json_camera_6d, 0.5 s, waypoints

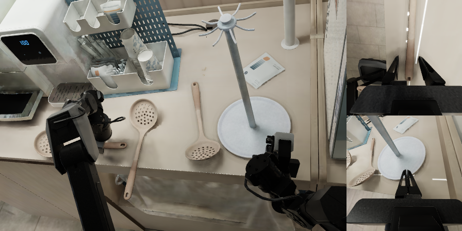R 251 90 884, 10 -47 88, 99 10 -6, 0. L -225 94 1096, -5 54 84, 14 -83 54, 47. Camera 871, -29 -54 -79
{"right": {"position": [0.251, 0.090, 0.884], "rotation": [0.061, -0.876, -0.478, 0.993, 0.100, -0.056], "gripper": 0.000}, "left": {"position": [-0.225, 0.094, 1.096], "rotation": [-0.988, -0.151, 0.032, 0.145, -0.830, 0.539], "gripper": 0.047}}

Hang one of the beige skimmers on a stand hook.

{"right": {"position": [0.250, 0.088, 0.883], "rotation": [0.061, -0.876, -0.478, 0.993, 0.100, -0.057], "gripper": 0.000}, "left": {"position": [-0.227, 0.070, 1.064], "rotation": [-0.687, -0.637, 0.350, 0.724, -0.557, 0.407], "gripper": 0.048}}
